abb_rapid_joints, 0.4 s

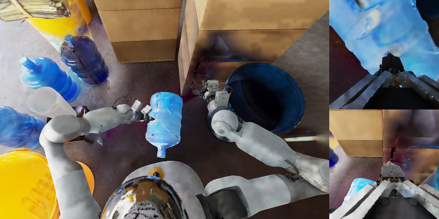R joints -86 3 55 136 108 -17 55, 507 -338 632, 88 -11 -46, -12 -99 0, 0. L joints -30 -74 108 -77 -112 16 14, 471 -58 259, 0 -54 -84, -78 -53 34, 0. Camera 141 -37 1352, 33 -9 -94, -22 -98 2
T_ROB_R: MoveAbsJ [-86.3,2.7,55.4,136.1,107.8,-16.5,54.6], vmax, fine, tool0;
T_ROB_R: g_MoveTo 0.0;
T_ROB_L: MoveAbsJ [-29.9,-74.1,108.0,-76.6,-112.0,16.2,14.4], vmax, fine, tool0;
T_ROB_L: g_MoveTo 0.0;

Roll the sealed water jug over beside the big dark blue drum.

T_ROB_L: MoveAbsJ [-28.7,-75.2,103.9,-77.9,-112.3,18.9,10.3], vmax, fine, tool0;
